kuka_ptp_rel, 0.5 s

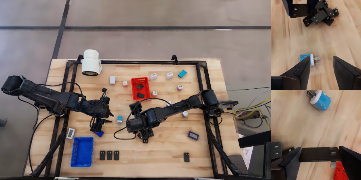R joints 16 122 98 -51 24 -15, -53 4 97, 34 34 -88, 81 37 45, 50. L joints -12 69 39 -19 0 0, -68 143 134, -13 -66 -74, -98 21 -1, 29. Camera -302 15 1041, 41 -1 -91, 0 -100 1

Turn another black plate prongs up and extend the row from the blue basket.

R: PTP_REL {A1 8.08, A2 0.81, A3 3.96, A4 -10.75, A5 16.67, A6 -49.12}
R: GRIP(43.0)
L: PTP_REL {A1 9.76, A2 14.86, A3 18.97, A4 -10.56, A5 14.74, A6 -11.80}
L: GRIP(29.6)
